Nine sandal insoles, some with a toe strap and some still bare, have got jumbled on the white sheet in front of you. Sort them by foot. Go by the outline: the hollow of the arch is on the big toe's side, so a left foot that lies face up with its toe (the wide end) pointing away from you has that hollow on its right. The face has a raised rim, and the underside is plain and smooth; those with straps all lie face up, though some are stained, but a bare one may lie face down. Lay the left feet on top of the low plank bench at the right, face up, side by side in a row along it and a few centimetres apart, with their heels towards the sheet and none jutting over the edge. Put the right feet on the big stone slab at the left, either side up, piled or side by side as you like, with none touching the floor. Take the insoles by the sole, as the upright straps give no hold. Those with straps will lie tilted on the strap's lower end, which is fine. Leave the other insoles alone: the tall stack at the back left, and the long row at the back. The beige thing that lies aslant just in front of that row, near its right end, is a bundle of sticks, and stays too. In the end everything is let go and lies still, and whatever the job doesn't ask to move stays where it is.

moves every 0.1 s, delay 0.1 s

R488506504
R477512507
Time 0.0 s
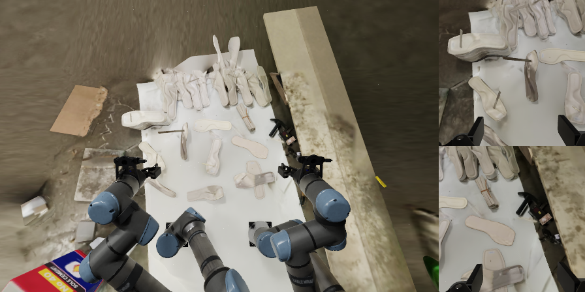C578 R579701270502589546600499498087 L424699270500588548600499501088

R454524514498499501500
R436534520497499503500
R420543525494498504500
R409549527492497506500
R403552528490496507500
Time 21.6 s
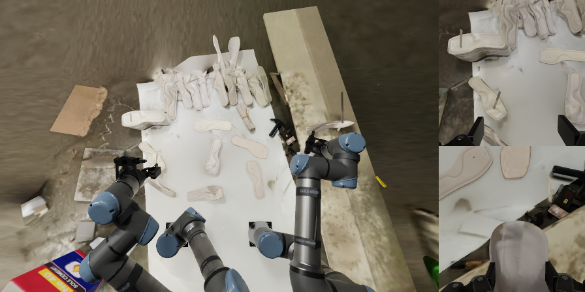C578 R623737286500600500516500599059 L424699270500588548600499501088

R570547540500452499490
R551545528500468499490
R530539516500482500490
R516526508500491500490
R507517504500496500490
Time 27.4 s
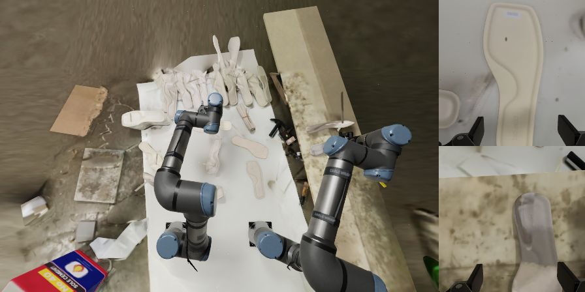C578 R648728287501600500490500600087 L496791349500600500502500600088

L497543500
L498535500
L498529499
L499520499
L499513499
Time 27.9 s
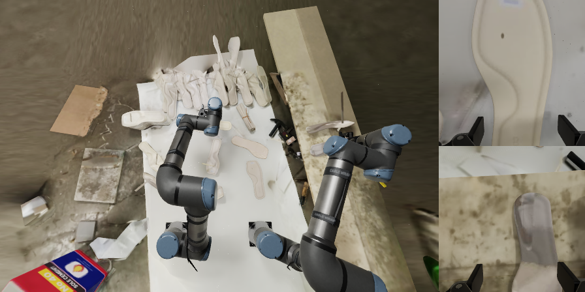C578 R648728287501600500490500600087 L496802349500600500502500600088

L499508499
L499504499
L499502499
hold
hold
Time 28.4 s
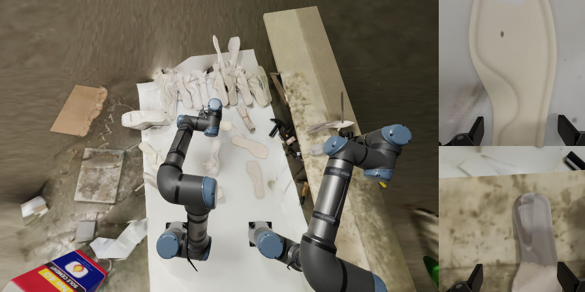C578 R648728287501600500490500600087 L496804349500600500502500600088

hold
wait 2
L500499501500500500460
L501499501500500500460
L501500501500500500460
hold
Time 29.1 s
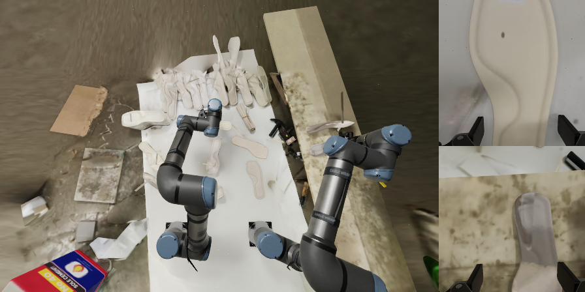C578 R648728287501600500490500600087 L496804349500600500502500600073

L501500501500500500460
L502500500500500500460
L502487500500500500460
L501474500500500500460
L501463500
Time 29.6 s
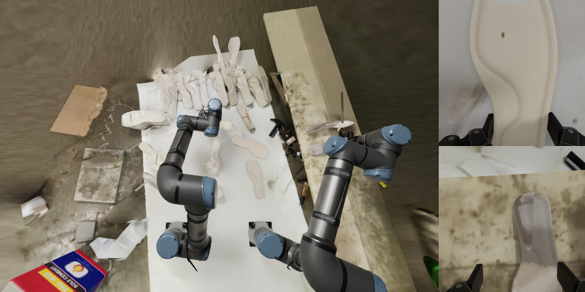C578 R648728287501600500490500600087 L496802348500600499502501600066

L501453501
L501456501
L501461501
L501472501
L501481500
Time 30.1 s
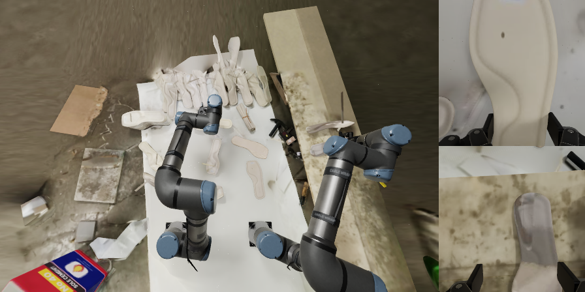C578 R648728287501600500490500600087 L496792349500600500502500600066

L501488500
L501493500
L501495501
L501496501
L501497501
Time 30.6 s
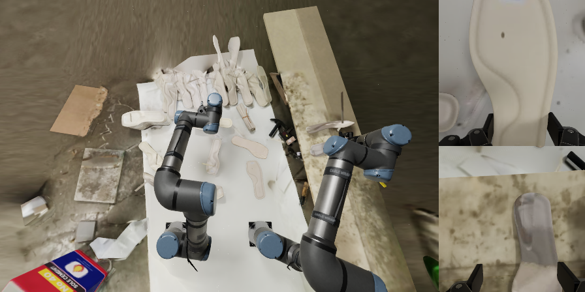C578 R648728287501600500490500600087 L496789349500600500502500600066

L501497501
L500498500
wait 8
L499485500
L498470499500499500490
L487444494500496500490
L476423489500492500490
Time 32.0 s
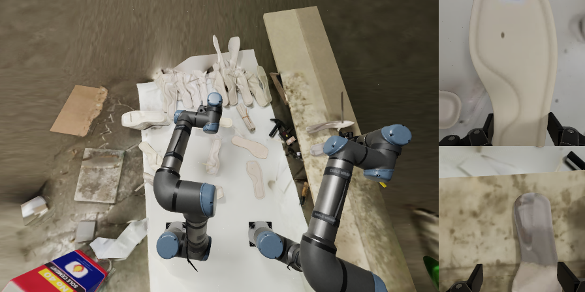C578 R648728287501600500490500600087 L495783348500600500501500600066

L455418478500486500490
L437418468500481500490
L420434459500477500490
L407450451499474500490
L399468446499472500490
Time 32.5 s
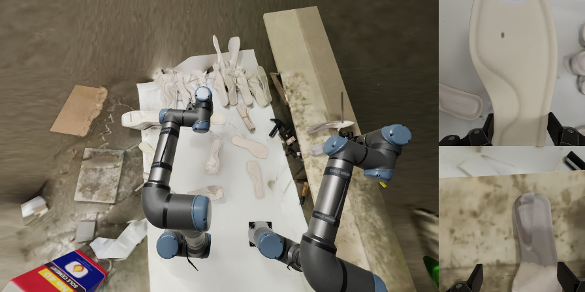C578 R648728287501600500490500600087 L478762341500600500485500599066

L394482443499471500490
L391494442499470500490
L390501442500470501490
L390506442500470501490
L389509442500470501490
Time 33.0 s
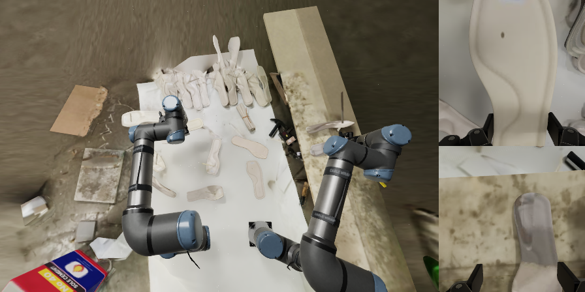C578 R648728287501600500490500600087 L445758326500600500456500590066

L389510441500470500490
L389510441500470500490
L389510441500470500490
L389510442500470500490
L389511442500470500490
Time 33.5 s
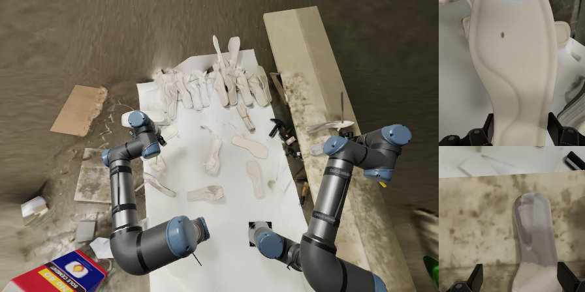C578 R648728287501600500490500600087 L411761310500600500430500572066

L389511442500470500490
L390511441500470500490
L390511441500470500490
L390512441500470500490
L390514441499470500490
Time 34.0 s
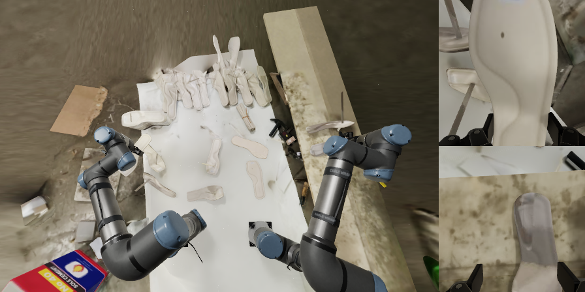C578 R648728287501600500490500600087 L374764293500600500410500544066

L390521442499470500490
L391527443499471499490
L394539445500475500490
L399551447500478500490
L416562456500484500490
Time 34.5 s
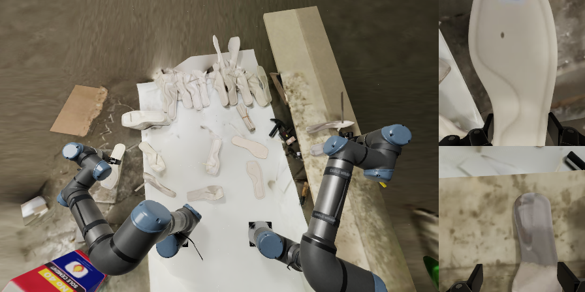C578 R648728287501600500490500600087 L342773277500600499402500518066

L433569465500489500490
L454566476500494500490
L472561484500497500490
L485549491
L493540495
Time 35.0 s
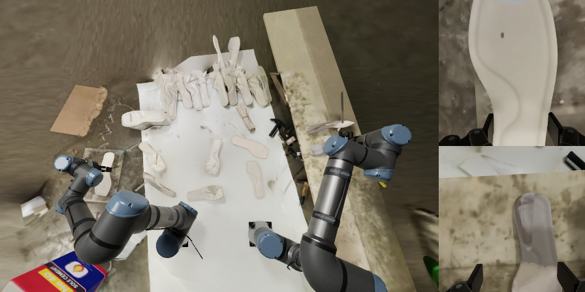C578 R648728287501600500490500600087 L328790271500600500401500511066

L497527497
L499517499
L499510499
L500506499
L500504499
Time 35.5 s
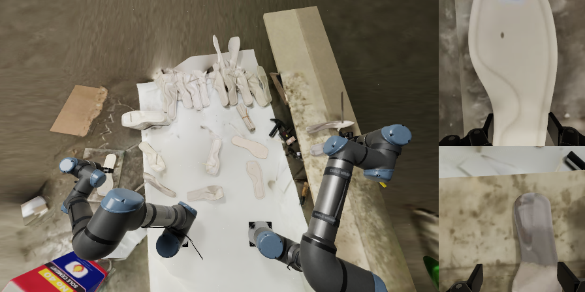C578 R648728287501600500490500600087 L327796270499600500401499510066

L500503500
L500503500
L500503500
L500502500
L500502500
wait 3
L500501500500500499522
L500500500500500499522
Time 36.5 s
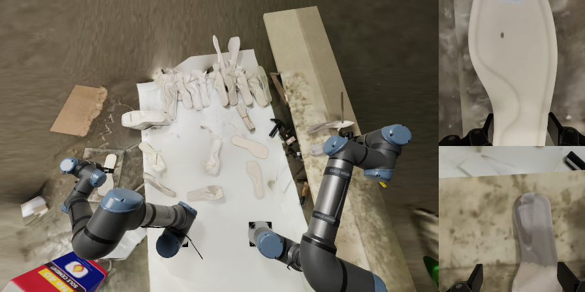C578 R648728287501600500490500600087 L327796270500600500401500510066

L500499500500500500522
L500499500500500500522
L501486500500500500522
L503472501500500500507
L523455505
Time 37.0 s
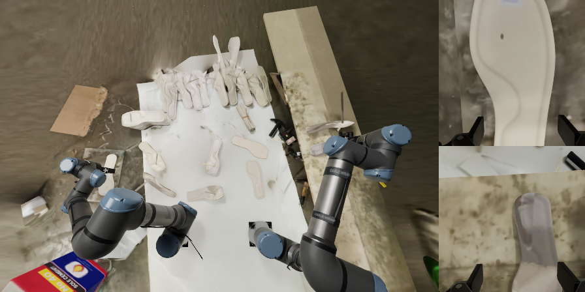C578 R648728287501600500490500600087 L327795270500600499401500510087

L543442510
L568442516
L587447520500501499500
L601456523
L609463525500501498500
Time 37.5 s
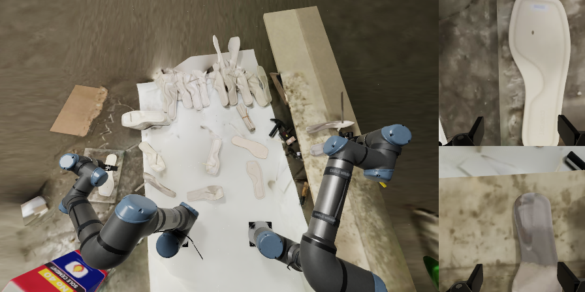C578 R648728287501600500490500600087 L344780274500600500401500511087

L613470525500501497500
L616474525500502497500
L617478525500502497500
L617480525499502497500
L618481525499502497500
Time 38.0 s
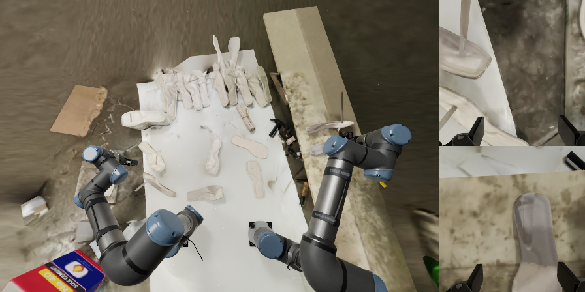C578 R648728287501600500490500600087 L378771281503600499401503512087

L618482525499502497500
L618482525500502497500
L618482525500502497500
L618482525
L617482525500501497500
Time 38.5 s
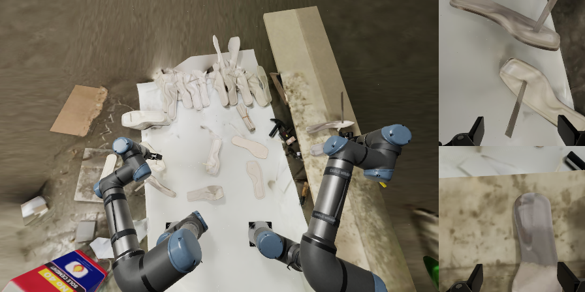C578 R648728287501600500490500600087 L413766288506600499401506514087

L617481525
L617481526500501497500
L617483526500502497500
L618486526500502497500
L618494525499502497500
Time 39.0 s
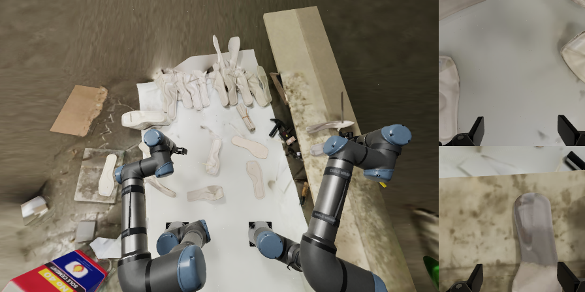C578 R648728287501600500490500600087 L448761295509600499402509516087

L618501525499502498500
L614518524499502498500
L609532524
L590547519500501498500
L571557515
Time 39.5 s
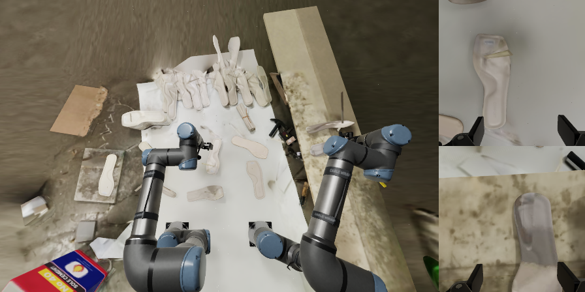C578 R648728287501600500490500600087 L482765301511599497402511517087

L549555510
L531552506
L518543502
L510534500
L506523499
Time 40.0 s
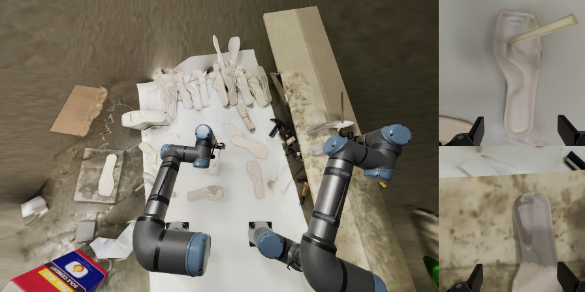C578 R648728287501600500490500600087 L494780303512599498402512517087

L503514499
L502508499
L501504499
L501502499
hold
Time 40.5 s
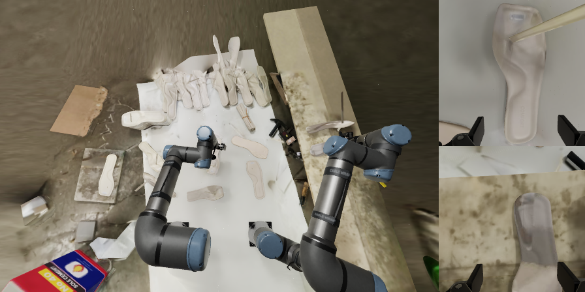C578 R648728287501600500490500600087 L494784303512599498402512517087

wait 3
L499511500
L498523499
L498536499
L498546499
L498545499
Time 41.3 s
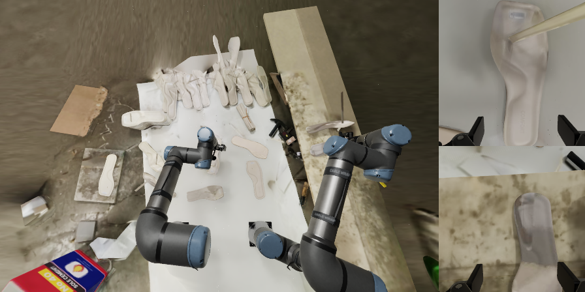C578 R648728287501600500490500600087 L494790303512599497402512517087

L499542500
L499535500
L499528500
L499519500
L499512500
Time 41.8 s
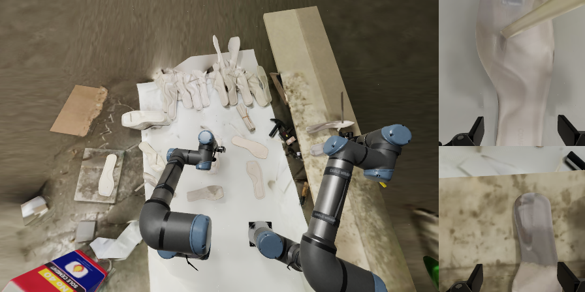C578 R648728287501600500490500600087 L494801302512599497402512517087

L499506500
L499503500
hold
hold
hold
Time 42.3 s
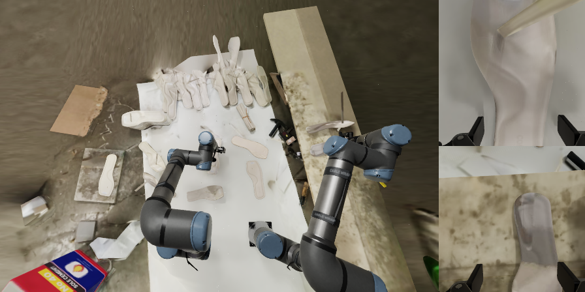C578 R648728287501600500490500600087 L494802302512599497402512517087

hold
L500499501500500500460
L500499501500500500460
L500499501500500500460
L500499502
L500499502500500500460
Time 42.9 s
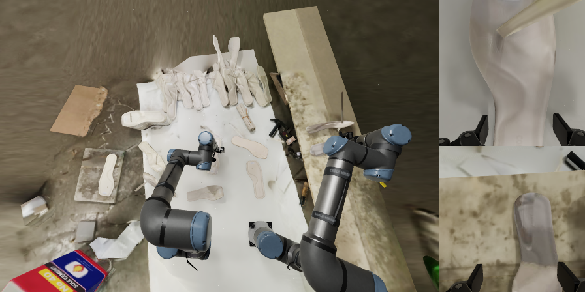C578 R648728287501600500490500600087 L494802303512599497402512517061

L500500502500500500460
L500487501500500500460
L500474501500500500460
L500463501500500500460
L501455501
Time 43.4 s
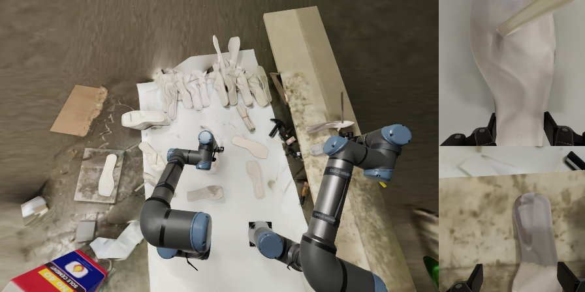C578 R648728287501600500490500600087 L494799303512599497402512517058

L501458501
L500463500
L500473500
L500482500
L500489500
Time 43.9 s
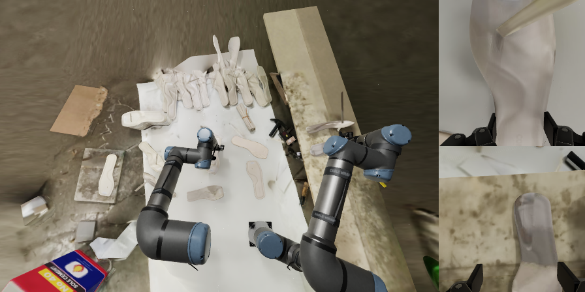C578 R648728287501600500490500600087 L494789303512599497402512517058

L500494501
L501496501
L501498501
hold
hold
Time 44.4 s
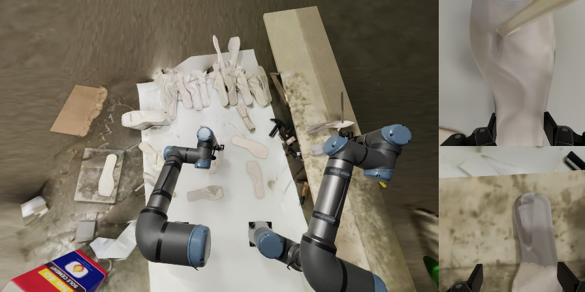C578 R648728287501600500490500600087 L494787303512599497402512517058

hold
L499486500
L498471500
L486448497
L474428495
L451424491
L432425487
L413441483500499500490
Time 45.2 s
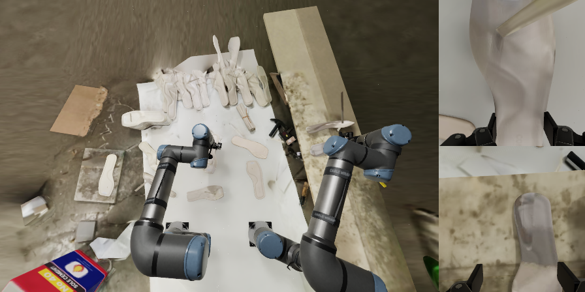C578 R648728287501600500490500600087 L484768302512599497402512517058

L400455481
L391473479
L386487477500498500490
L384499476
L383506475
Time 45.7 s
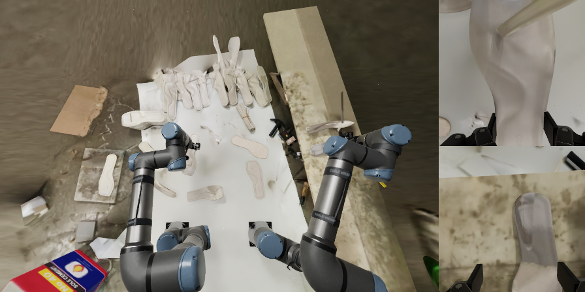C578 R648728287501600500490500600087 L455759298512599498402512516058

L383511475
L383513475500498500490
L383515475
L382515476
L382515476
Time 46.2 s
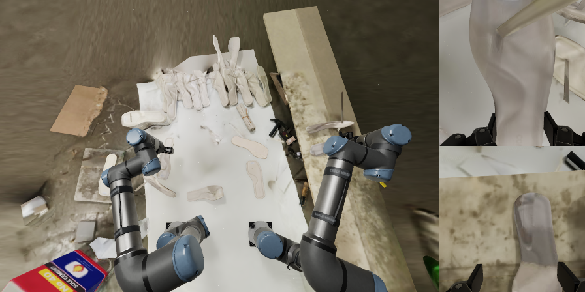C578 R648728287501600500490500600087 L420762293512599498402512515058

L382516476499498500490
L381515477
L381515477
L381516476500498500490
L381516476
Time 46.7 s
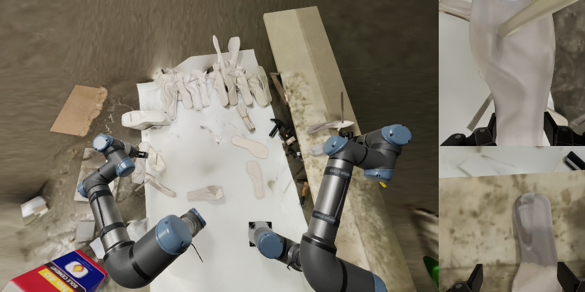C578 R648728287501600500490500600087 L385766288512599498402513513058

L381516476
L381516476500498500490
L381516476
L381517476
L382520476
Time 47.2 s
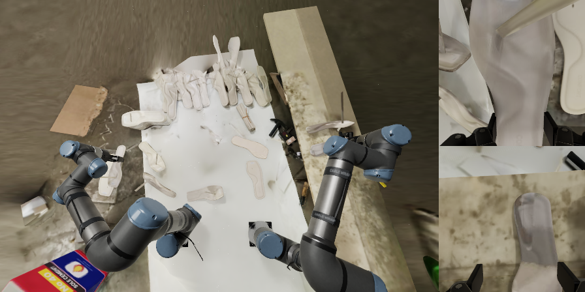C578 R648728287501600500490500600087 L349770283512599499401512511058

L383523476500499499490
L385529476
L387535477
L401542479
L415547482
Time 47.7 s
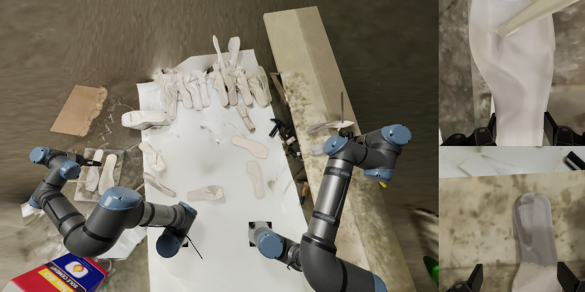C578 R648728287501600500490500600087 L314778278513599499401513511058

L439547486
L458546491
L475539494
L487534496
L493524498
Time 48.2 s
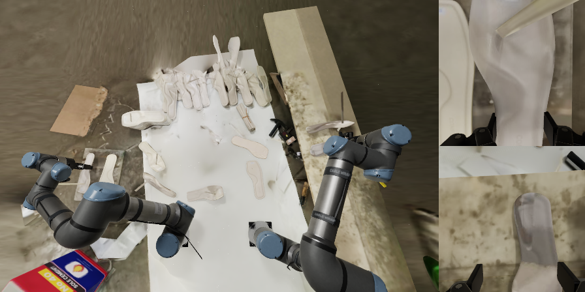C578 R648728287501600500490500600087 L299791275513599499401513510058

L497516498
L499510498
L500507499
L500505499
L500504499
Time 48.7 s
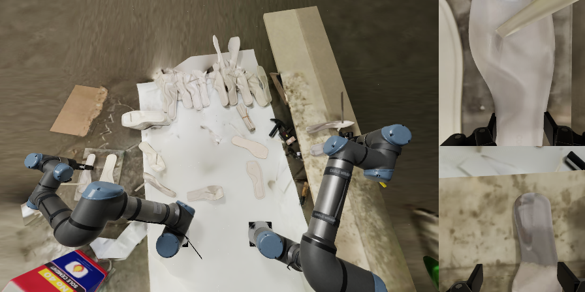C578 R648728287501600500490500600087 L298794275513599499401513510058

L500503499
L500503499
L500503499
L500502499
L500502499
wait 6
R486502500 L500499500500499500530
R472504500 L500499500500499500530
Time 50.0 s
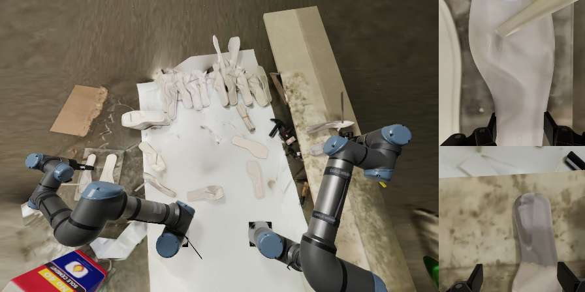C578 R648728287501600500490500600087 L298795275513599499401513510058

R445508500499502500500 L500499500500499500530
R423512500499503500500 L500498500500499500530
R405515501499506500500 L500487500500500500529
R393517500499507500500 L500476500500500500514
R386518500498510500500 L496456493500499500500
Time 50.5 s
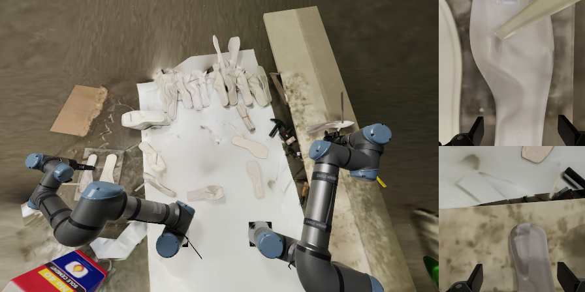C578 R625732289501600499494501600087 L298793274514599499401514510087

R383518500498511500500 L491439487500497501500
R382518500497513500500 L486439478500495501500
R381518499497514500500 L482443471500493501500
R381518499497514500500 L481455469500493501500
R380518499497514500500 L482465470500494500500
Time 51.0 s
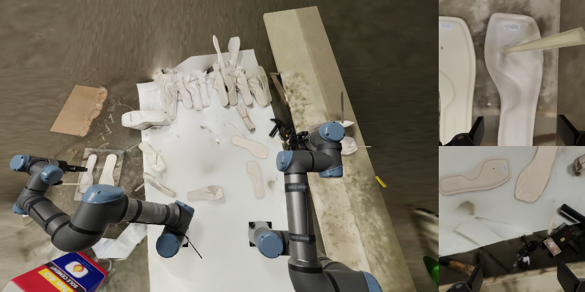C578 R590737290500600496507504600087 L294778268513599499401513505087

R380518499497514500500 L485475475500495500500
R380518499498515500500 L487482479500497500500
R380519499498515500500 L491488486
R380519499497515501500 L494492491
R380520499497515501500 L496494495
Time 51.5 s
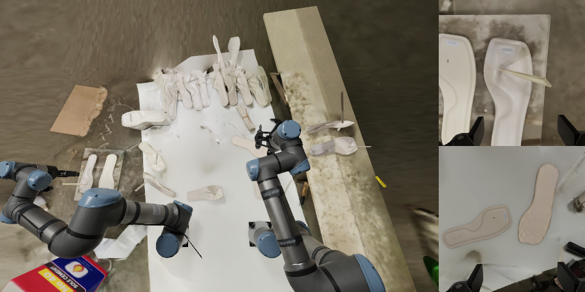C578 R557742292499600494521506598087 L291773263514599500401514501087

R380520499497514501500 L498495498
R379519500497514501500 L499496499
R379518500497514501500 L499497500
R379518500497515501500 L500498501
R379518500497515501500 L500498501
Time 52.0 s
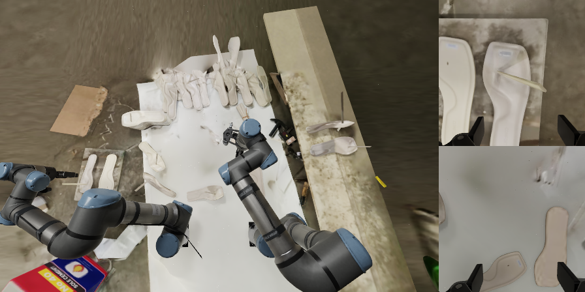C578 R522748294497600491535509593087 L290772262514599500401514501087

R379519500498515501500 L500498501
R379519500498515501500 L500498501
R379519500498514501500 L500498501
R379519500498514501500
R379519500497514502500
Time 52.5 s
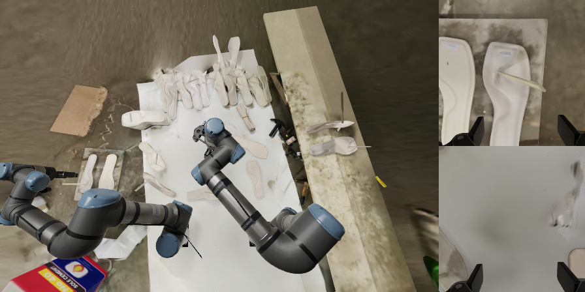C578 R486753295495599490549512586087 L290772262514599500401514501087

R379519500497515502500
R379519500497515502500
R379519500498515502500
R379520500498515502500
R379520499498514502500
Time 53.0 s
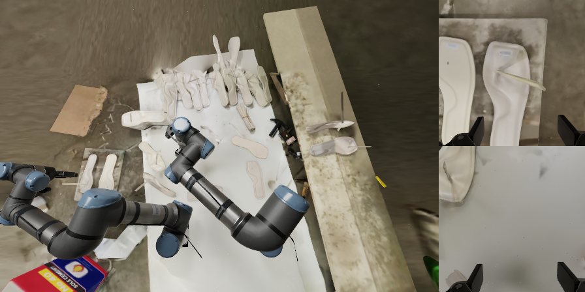C578 R446759297490599488562515577087 L290772262513599500401513501087

R379522499498514502500
R380525499498514502500
R382530499498512501500
R384535499498511501500
R397539499498508501500
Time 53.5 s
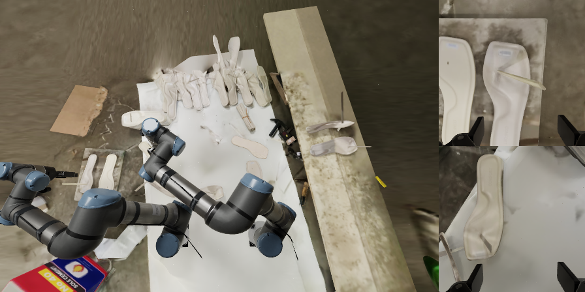C578 R411767299487598488572518567087 L290772262513599500401513501087

R410542499499506501500
R432542499499504500500
R450540499
R468535499
R480530499
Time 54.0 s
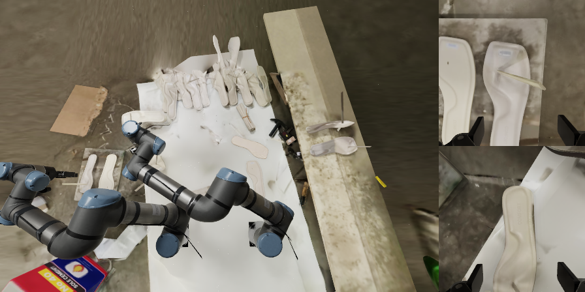C578 R392777300486598488575518564087 L290772262513599500401513501087

R489521499
R494514499
R496508499
R498505499
R499503500
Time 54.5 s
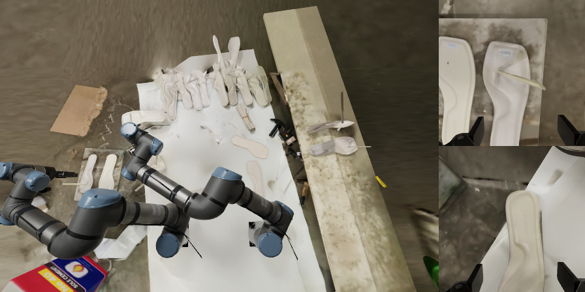C578 R389782300486598488575518564087 L290772262513599500401513501087

R499502500
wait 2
R500513500
R501525500
R501538501
R502548500
R501547500
